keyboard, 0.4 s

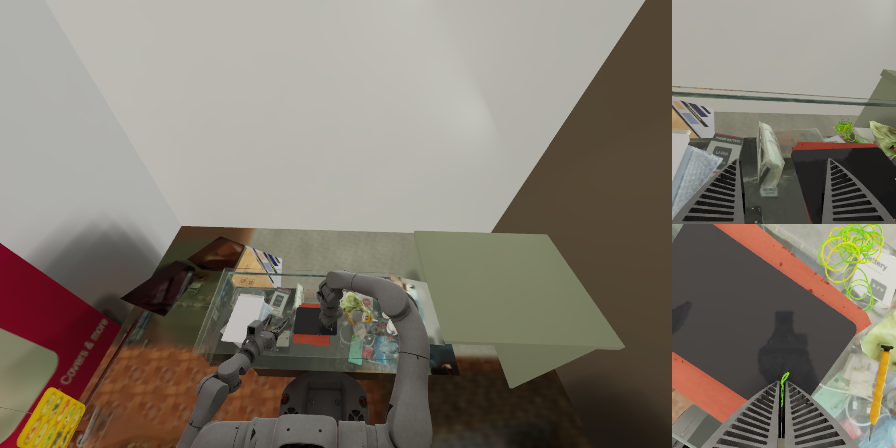R -10 1244 509, 0 100 0, 85 0 53, 2. L -244 1170 508, 31 51 81, 95 -20 -24, 81. Camera 1279, 1 73 69, 100 -1 0

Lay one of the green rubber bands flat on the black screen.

R> s1 x2 L> x1
